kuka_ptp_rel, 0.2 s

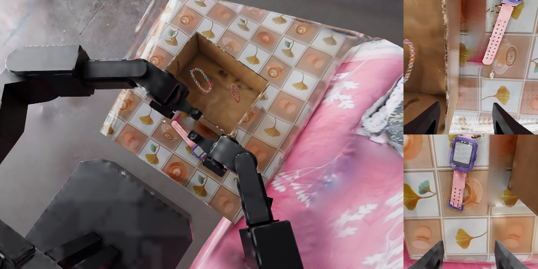R joints -78 44 90 -89 -71 44 75, 442 -211 153, 3 3 -100, 100 -1 3, 46. L joints 76 -12 -80 70 70 -35 -86, 501 -10 175, 8 -5 -100, -100 3 -9, 48. Camera 344 -215 947, 16 11 -98, 55 -84 -1

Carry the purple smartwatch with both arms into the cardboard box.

R: PTP_REL {A1 0.20, A2 -0.95, A3 4.41, A4 0.19, A5 2.85, A6 -1.02, A7 -4.36}
R: GRIP(46.6)
L: PTP_REL {A1 0.59, A2 0.50, A3 -5.71, A4 1.23, A5 2.16, A6 4.96, A7 3.52}
L: GRIP(48.2)
